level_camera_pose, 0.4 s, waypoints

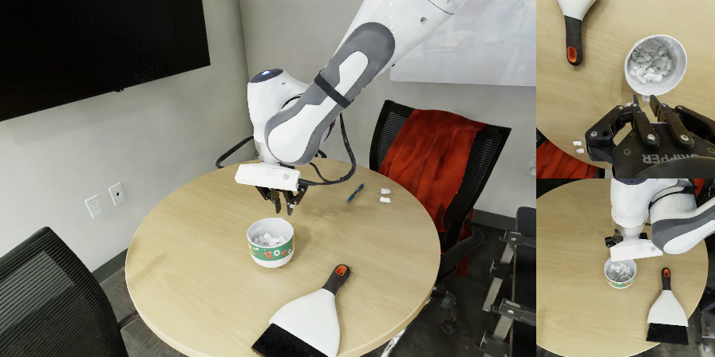R -2 451 647, 4 99 12, -93 -1 37, 26. Camera 587, -5 48 87, 100 10 0
R499613412504599512407499537026

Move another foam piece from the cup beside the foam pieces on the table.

R489615408507599512413500549027
